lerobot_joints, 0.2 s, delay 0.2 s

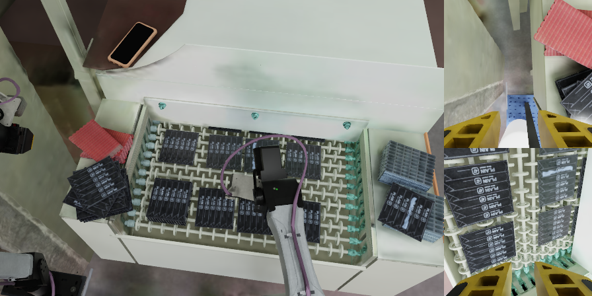R joints 16 70 68 -62 8 -75, 277 -256 322, 45 -2 -89, 89 -2 45, 17. L joints 14 77 97 -83 6 12, 273 361 418, 44 1 -90, 0 -100 -1, 29. Camera -147 -201 1213, 51 8 -86, 15 -99 0
{"right_j1.pos": 15.8, "right_j2.pos": 70.4, "right_j3.pos": 68.0, "right_j4.pos": -62.0, "right_j5.pos": 8.2, "right_j6.pos": -74.7, "right_grip.pos": 19, "left_j1.pos": 13.7, "left_j2.pos": 77.3, "left_j3.pos": 96.7, "left_j4.pos": -83.4, "left_j5.pos": 5.6, "left_j6.pos": 12.4, "left_grip.pos": 31}

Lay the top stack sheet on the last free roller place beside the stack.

{"right_j1.pos": 3.2, "right_j2.pos": 84.3, "right_j3.pos": 95.4, "right_j4.pos": -83.7, "right_j5.pos": 2.3, "right_j6.pos": -84.7, "right_grip.pos": 19, "left_j1.pos": 13.7, "left_j2.pos": 77.3, "left_j3.pos": 96.7, "left_j4.pos": -83.4, "left_j5.pos": 5.6, "left_j6.pos": 12.4, "left_grip.pos": 31}
